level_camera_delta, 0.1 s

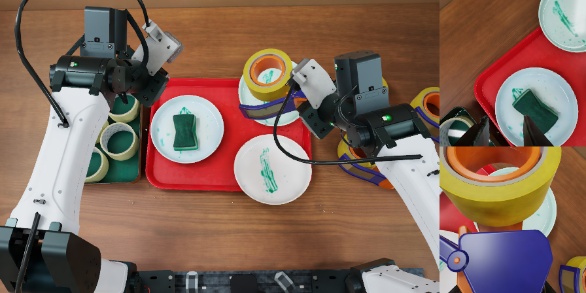R 165 673 328, -28 79 55, 72 -21 66, 39. L -129 644 372, 32 82 47, 75 8 -66, 25. Camera 890, -1 94 33, 100 2 0

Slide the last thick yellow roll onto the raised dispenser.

R521486508494506503461 L501500500500500500501
